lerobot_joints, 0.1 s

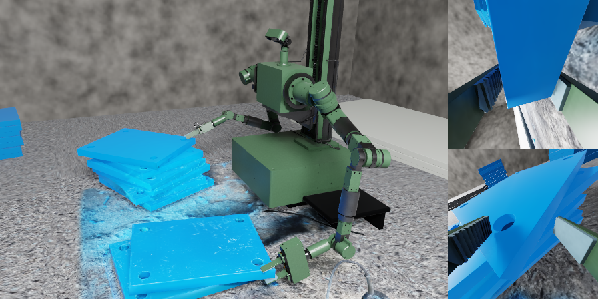R joints 70 -81 -74 -126 26 40 7, 397 -394 245, 93 1 -37, -11 -94 -31, 86. L joints 34 17 51 -77 79 67 -91, 408 710 78, 96 -1 -29, -29 2 -96, 49. Camera 938 1742 965, -32 -88 -34, -94 34 0
{"right_j1.pos": 69.7, "right_j2.pos": -81.3, "right_j3.pos": -74.2, "right_j4.pos": -126.1, "right_j5.pos": 26.0, "right_j6.pos": 40.2, "right_j7.pos": 7.1, "right_grip.pos": 100, "left_j1.pos": 34.3, "left_j2.pos": 16.8, "left_j3.pos": 50.9, "left_j4.pos": -77.1, "left_j5.pos": 78.7, "left_j6.pos": 66.9, "left_j7.pos": -91.0, "left_grip.pos": 57}

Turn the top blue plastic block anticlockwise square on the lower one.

{"right_j1.pos": 69.7, "right_j2.pos": -81.3, "right_j3.pos": -74.2, "right_j4.pos": -126.1, "right_j5.pos": 26.0, "right_j6.pos": 40.2, "right_j7.pos": 7.1, "right_grip.pos": 100, "left_j1.pos": 34.7, "left_j2.pos": 17.3, "left_j3.pos": 51.0, "left_j4.pos": -76.7, "left_j5.pos": 78.2, "left_j6.pos": 67.9, "left_j7.pos": -90.9, "left_grip.pos": 6}
